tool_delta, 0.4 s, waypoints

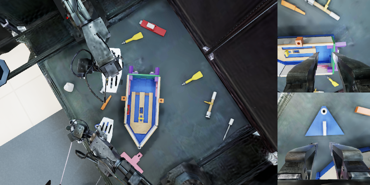R -142 791 -106, -5 100 4, 30 -3 95, 23. L -83 670 127, 0 100 0, 7 0 100, 24. Camera 863, 0 100 9, 100 0 0

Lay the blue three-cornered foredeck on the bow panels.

R518502506502496497501 L501501501499500500499
